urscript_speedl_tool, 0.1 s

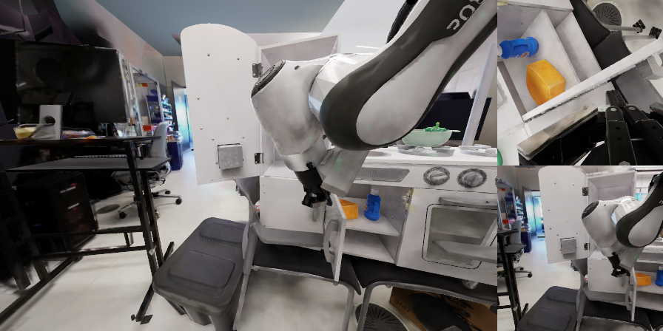R 202 202 390, 50 80 34, -63 60 -50, 0. Camera 380, -1 24 97, 100 3 0

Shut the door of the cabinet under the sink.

speedl(in_tool([0.085, -0.025, 0.064, 0.07, -0.06, -0.03]), a=5)
rq_move(255)
